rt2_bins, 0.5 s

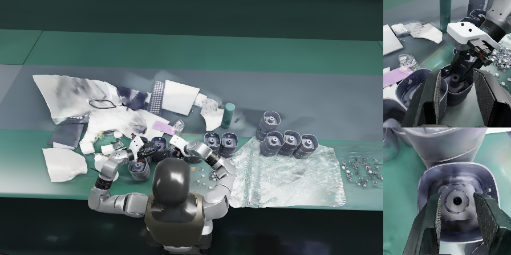R 310 32 95, 25 59 -77, 91 -41 -2, 30. L 269 115 224, 53 -77 -34, -82 -57 3, 30. Camera -197 -50 1141, 53 0 -85, 3 -100 2

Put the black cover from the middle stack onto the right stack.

0 128 129 119 128 128 128 161 128 128 128 128 128 128 164
